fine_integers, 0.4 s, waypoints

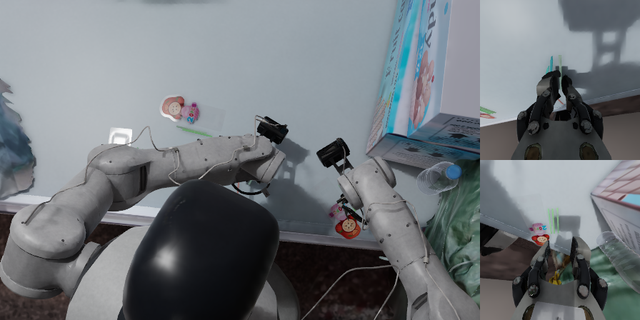R 391 -240 95, 10 -7 -99, 82 -55 12, 40. L 333 4 11, 0 0 -100, -12 -99 0, 2. Camera 111 -56 1737, 14 6 -99, 41 -91 0
39140,-24039,9512,26758,14267,857,4014,33313,438,1086,-31350,1844,15,233

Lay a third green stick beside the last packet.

39141,-24023,9511,26755,14256,864,4036,33216,436,1608,-31353,1846,10,0
